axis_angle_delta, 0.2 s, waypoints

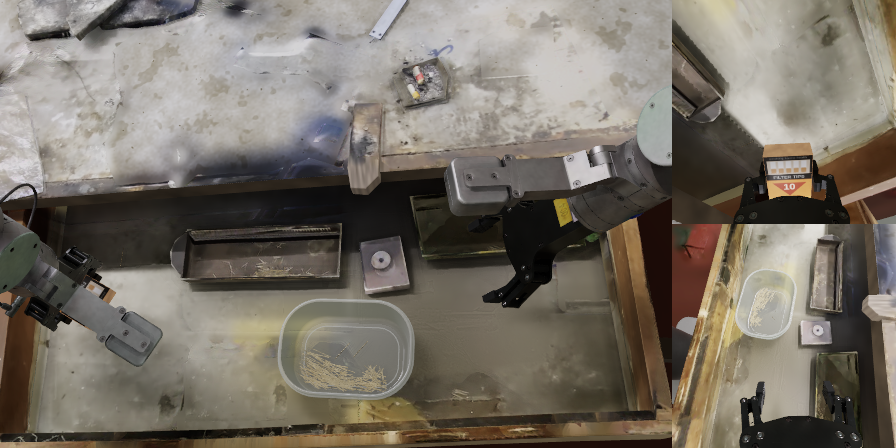R 393 -30 139, -11 59 -80, 98 18 0, 70. L 366 446 88, 10 18 -98, -88 47 0, 51. Camera 145 1 845, 37 17 -91, 6 -99 -16

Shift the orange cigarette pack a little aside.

right position: 0.0 0.0 0.0; rotation: -0.93 -0.01 -0.37 0.1; gripper: 7.0
left position: 1.4 -0.6 -2.2; rotation: -0.10 0.00 1.00 10.0; gripper: 4.4
